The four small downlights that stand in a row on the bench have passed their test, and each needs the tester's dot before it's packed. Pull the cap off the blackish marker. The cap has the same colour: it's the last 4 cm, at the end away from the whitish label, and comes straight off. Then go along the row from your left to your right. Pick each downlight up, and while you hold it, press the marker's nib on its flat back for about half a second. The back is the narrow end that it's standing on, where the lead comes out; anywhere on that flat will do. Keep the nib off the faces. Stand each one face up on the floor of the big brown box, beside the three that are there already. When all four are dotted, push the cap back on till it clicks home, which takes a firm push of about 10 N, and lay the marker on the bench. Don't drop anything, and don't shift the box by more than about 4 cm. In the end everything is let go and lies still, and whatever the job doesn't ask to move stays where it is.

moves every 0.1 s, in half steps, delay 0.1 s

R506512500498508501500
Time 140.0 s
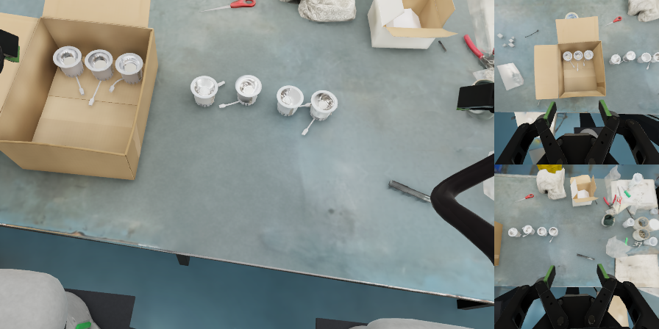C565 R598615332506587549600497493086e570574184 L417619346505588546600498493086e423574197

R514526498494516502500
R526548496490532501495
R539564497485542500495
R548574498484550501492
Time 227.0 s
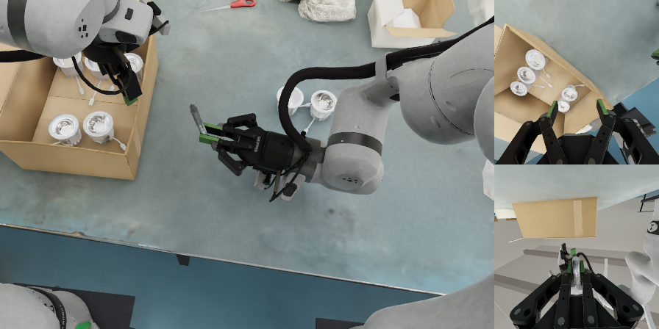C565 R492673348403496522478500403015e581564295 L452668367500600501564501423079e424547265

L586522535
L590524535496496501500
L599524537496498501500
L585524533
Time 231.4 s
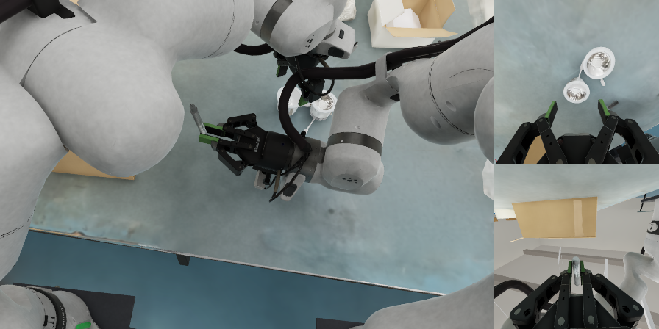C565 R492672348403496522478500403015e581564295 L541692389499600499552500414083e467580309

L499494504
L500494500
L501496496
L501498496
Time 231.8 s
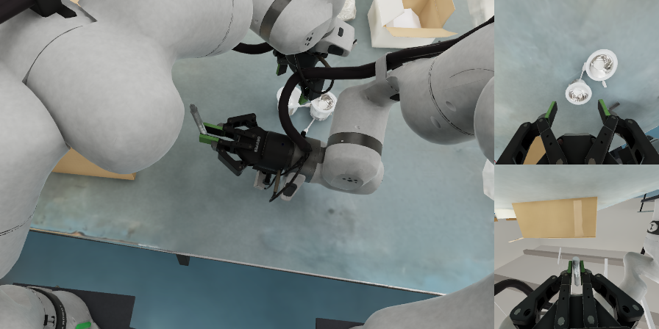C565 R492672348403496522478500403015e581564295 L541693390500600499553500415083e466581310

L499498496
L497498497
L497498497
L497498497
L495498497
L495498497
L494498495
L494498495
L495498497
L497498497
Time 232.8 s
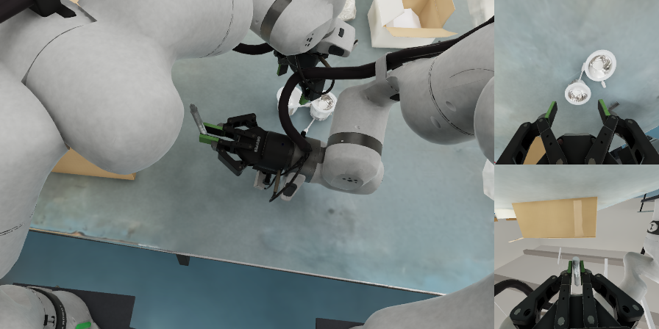C565 R492672348403496522478500403015e581564295 L542693390500600499552500415083e466581310

hold
hold
hold
hold
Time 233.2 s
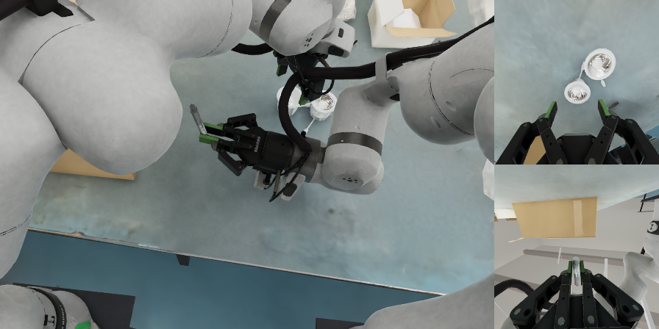C565 R492672348403496522478500403015e581564295 L541692389500600499552500415083e466580309

hold
L501516502
L501532502
L503546503
L506554505
L508548506
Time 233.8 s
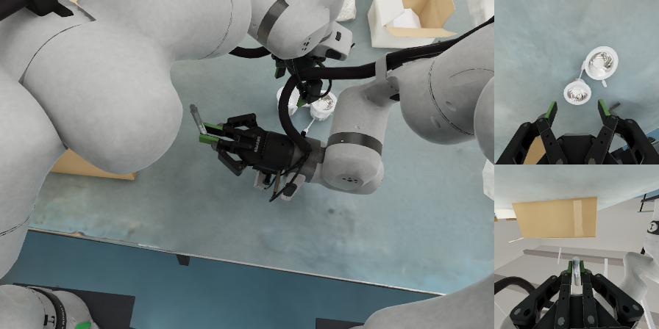C565 R492672348403496522478500403015e581564295 L541695389500600500552500415083e466580309

L508544506
L508538506
L508534506
L508532506
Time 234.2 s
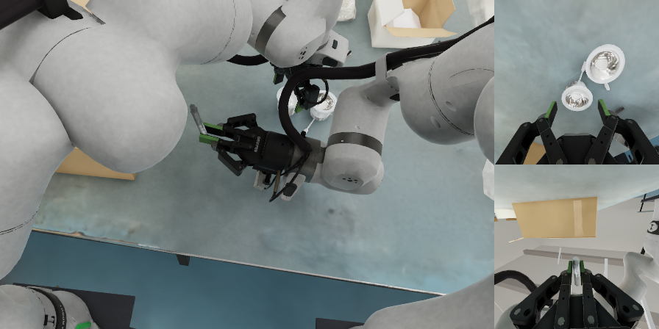C565 R492672348403496522478500403015e581564295 L540700389500600499552500415083e467582311

L506532506
L506528506
L506528506
L508528506
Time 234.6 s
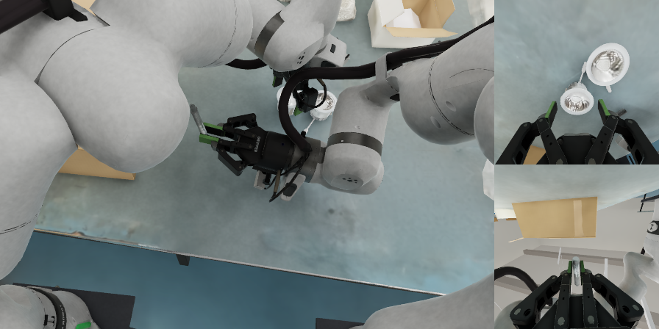C565 R492672348403496522478500403015e581564295 L540703388500600499552500415083e468583311

L508524506500500500460
L508520506500500500460
L508516506500500500460
L508514506500500500460
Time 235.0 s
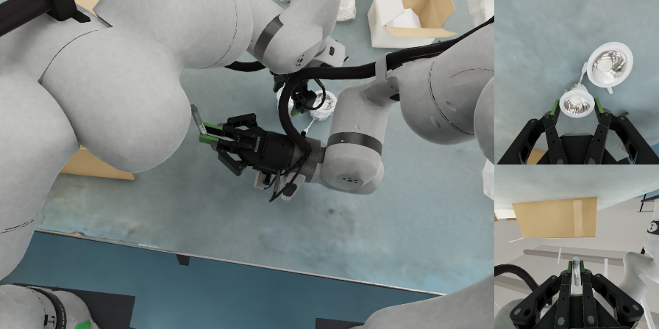C565 R492672348403496522478500403015e581564295 L540704388500600499552499415066e468584311

L508514506500500500460
L508514506500500500460
L508514506500500500460
L508514506
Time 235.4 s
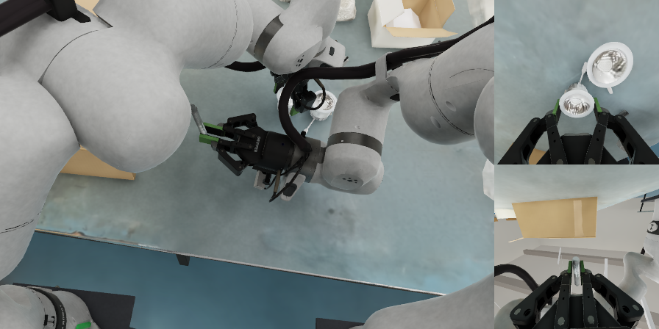C565 R492672348403496522478500403015e581564295 L540704388500600499552499415064e468584311

L508514506
L508514506
L508514506
L508514506
L508514506
L508514506
L508514506
L508514506
L508514506
L508514506
L508514506
L503500503
L500486500
L488478510
L479468519
L471450528
L465432529
L470390518
L473356502
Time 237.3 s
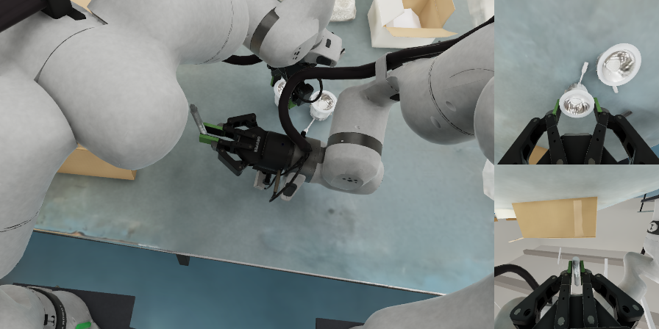C565 R492672348403496522478500403015e581564295 L538701393500600501554501416064e466583311

L468336476496494501490
L459330456496484501490
L439340431496470499490
L444388433494474500490
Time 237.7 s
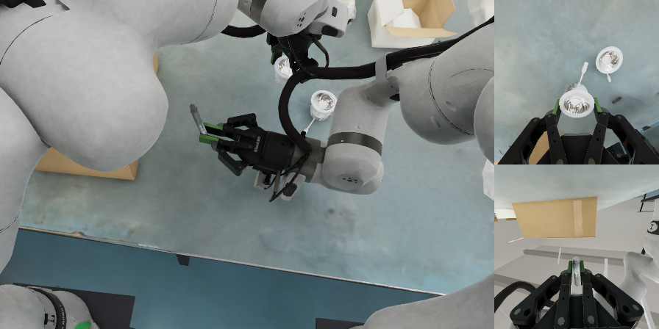C565 R492672348403496522478500403015e581564295 L535681394500600503558502418064e462575307

L431400418494468500490
L426400408491462499490
L419390397493456498490
L434408413493468498490
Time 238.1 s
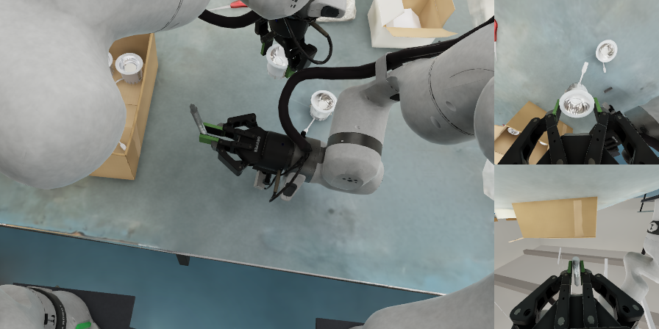C565 R492672348403496522478500403015e581564295 L528667387498600503570503429064e456565298

L432400408494466495490
L431396404493462496490
L424386395493456496490
L418376389494452495490
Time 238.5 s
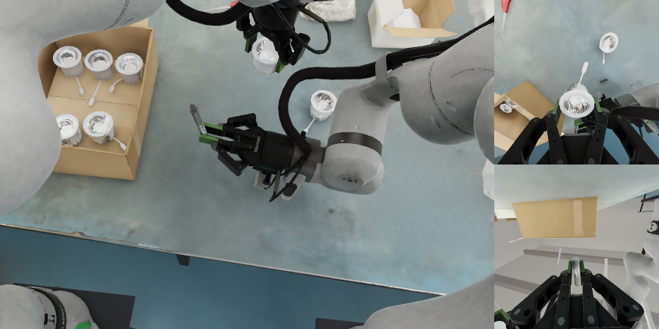C565 R492672348403496522478500403015e581564295 L520654379498600502582503443064e448556288

L439404408494466495490
L440424412496470495490
L440442414494470495490
L438452414494468494490
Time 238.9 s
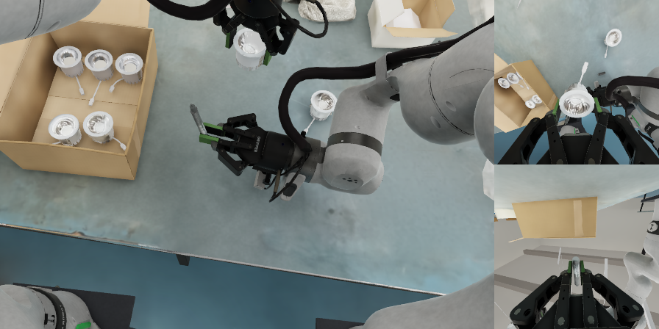C565 R492672348403496522478500403015e581564295 L511640370497600503591503459064e439550276

L431460410494468494490
L423466406496468493490
L436474419496476493490
L436480421496476493490
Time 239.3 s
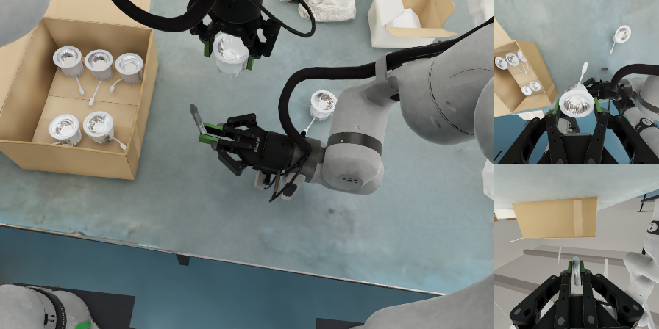C565 R492672348403496522478500403015e581564295 L502636362497600502596503474064e432548267

L437486423496476493490
L437490425496476495490
L438490427496478495490
L449498436496480493490
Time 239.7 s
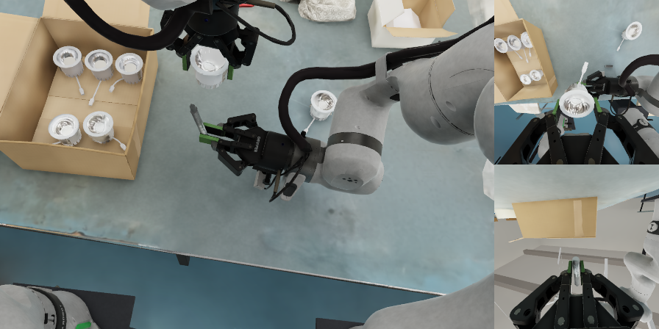C565 R492672348403496522478500403015e581564295 L495636356497600501599503483064e426547260

L458506444496484493490
L472514456498488492490
L486518469498494492490
L495510476500496492490
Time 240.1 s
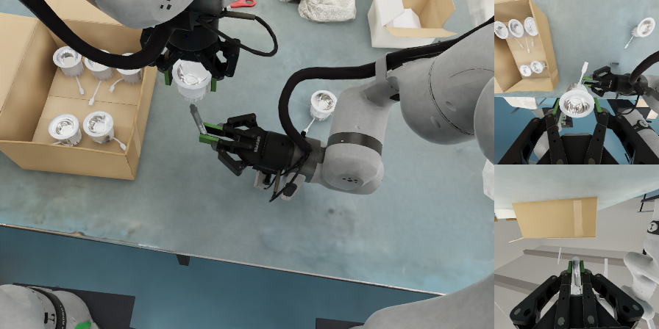C565 R492672348403496522478500403015e581564295 L488638350497600500600503492064e422547254

L501508483500498492490
L504506486500498492490
L504502486500498492490
L505502488500498492490
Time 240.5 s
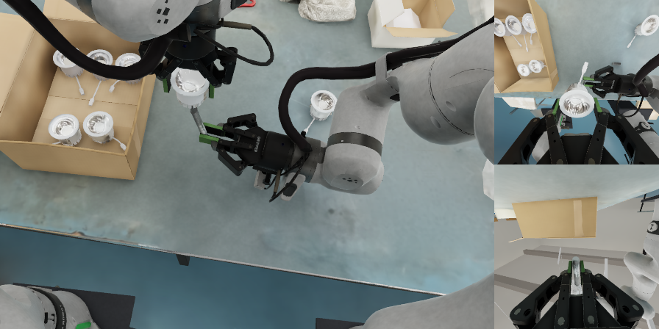C565 R492672348403496522478500403015e581564295 L487642349497600500600503492064e422547253

L505504488498498494490
L505508488498498494490
L505512488498498494490
L505512488498498494490
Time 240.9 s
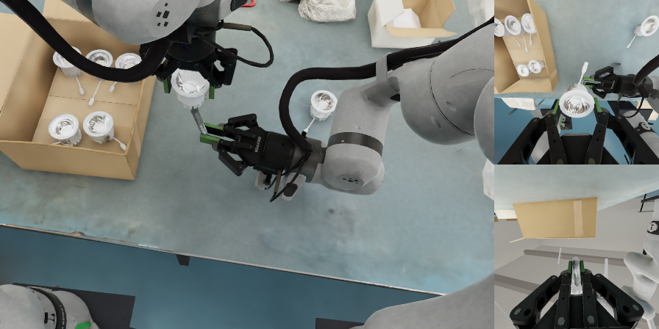C565 R492673348403497523477500403015e581564295 L487642349497600501600503492064e422547253

L505510488498498494490
R496498499 L504510486498498494490
R496498499 L504510486498498494490
R496498499 L504508486498498494490
R496498499 L504508486498498494490
R496498499 L504508486496498495490
R496498499 L504508486496498495490
R496498499 L504484486496500495490
R496498501 L504458486496500495490
L477450499496490495490
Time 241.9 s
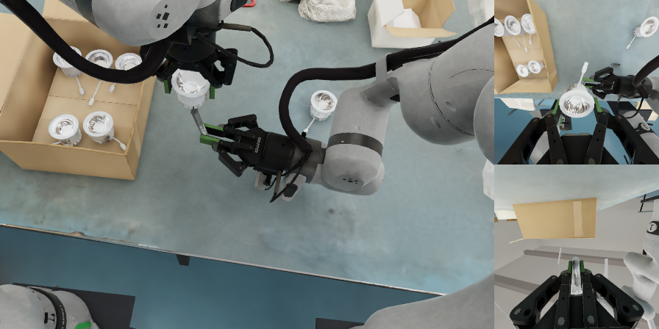C565 R492673348403497522478500403015e581564295 L487642349498600501600503493064e422547253

L450446509496482495490
R507506502 L439450512496480495490
R509508501 L426462516498478494490
R509508501 L421472516499476496490
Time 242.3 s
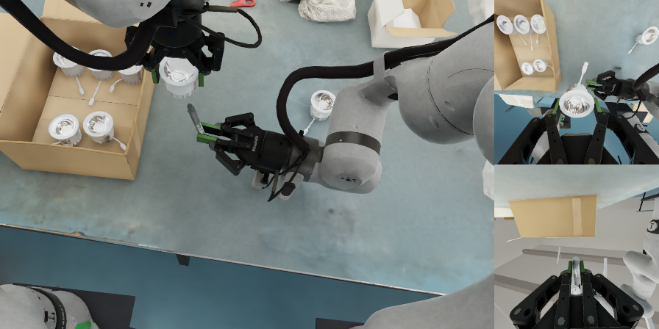C565 R490672348402496521479500402015e580564295 L483639352498600501600502499064e421547252

R509508501 L415478517497474497490
R509508501 L430484509498478499490
R506506500 L428492511498478499490
R503506497 L424498513500476500490
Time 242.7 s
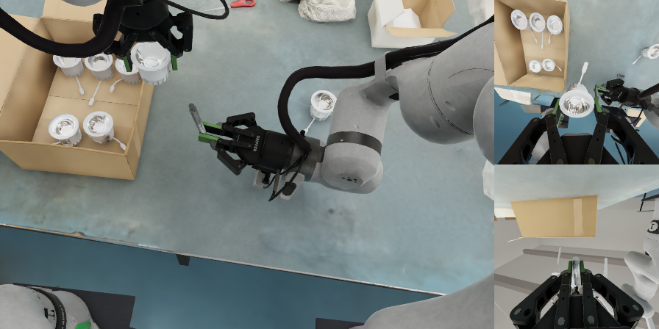C565 R491672348403496522478500402015e581564295 L470637358500600500599500513064e420547251

R501504498 L415502517500474500490
R499504498 L429502513500480500490
L430508517502478499490
L429516522502478499490
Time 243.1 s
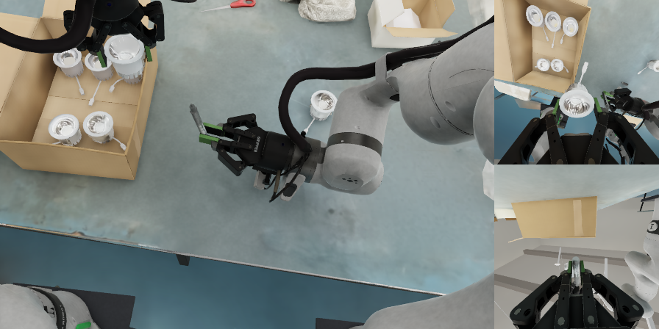C565 R491672348403496522478500402015e581564295 L459639361500600499597501525064e419547252

L423522528502474499490
L438518523502480499490
L435520526502478499490
L433522529502478499490
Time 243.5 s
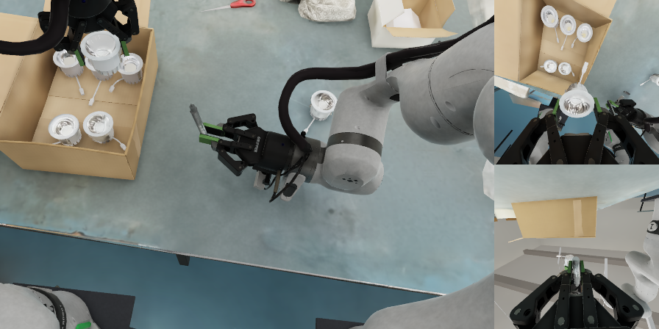C565 R492672348403496522478500402015e581564295 L448642365500600499593501536064e419547253

L424524533502474501490
L437520527502480501490
L435520528502478499490
L434520531502478499490
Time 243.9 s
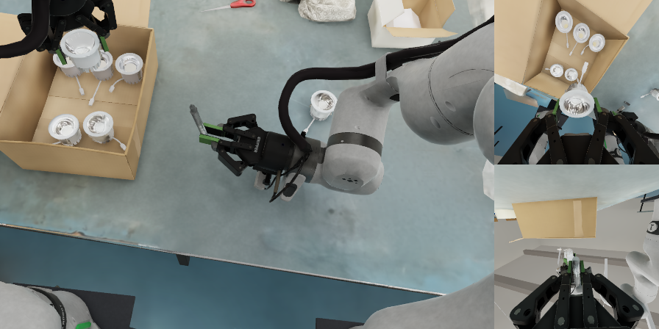C565 R492673348403496522478500403015e581564295 L439646369500600499589501546064e420547256

L425522535502474499490
L438514531502480499490
L437516534502478499490
L434518539502476501490
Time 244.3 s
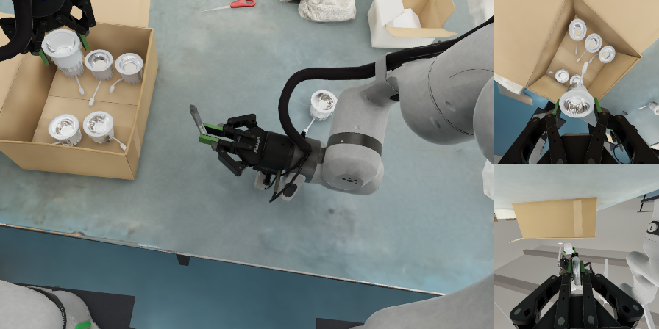C565 R492673348403496522478500403015e581564295 L428652373500600499582501557064e420547261

L427520543502472499490
L440516537502478499490
L448530535502482499490
L457544532502484499490
